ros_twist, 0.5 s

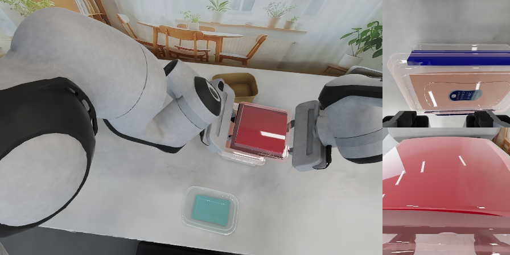R 502 -223 132, 8 66 -75, 100 -10 2, 55. L 517 -71 125, -2 -66 -75, 100 -8 4, 54. Camera 137 2 768, 49 7 -87, 16 -99 1

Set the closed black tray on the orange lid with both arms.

right_twist: {linear: {x: 0.040, y: 0.026, z: -0.013}, angular: {x: 0.01, y: 0.01, z: -0.02}}
right_gripper: {position: 0.055}
left_twist: {linear: {x: 0.042, y: 0.030, z: -0.014}, angular: {x: 0.00, y: 0.00, z: -0.02}}
left_gripper: {position: 0.055}
